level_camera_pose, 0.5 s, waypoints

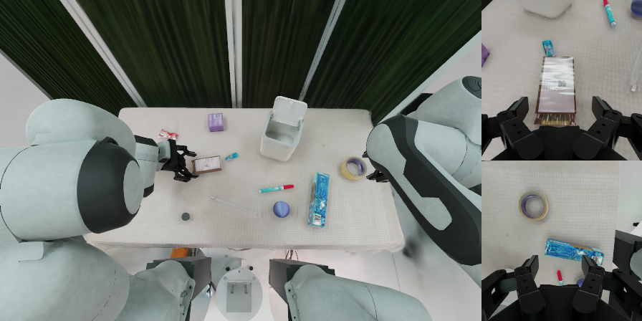R 382 594 233, 0 100 0, -3 0 -100, 60. L -182 822 323, 69 71 14, 19 0 -98, 85. Camera 873, 0 92 39, 100 0 0
R595649308500600500497500400060 L455705331569571514519500402085

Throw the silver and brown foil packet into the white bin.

R596648308500600500497500400060 L457708333569571514520500402085
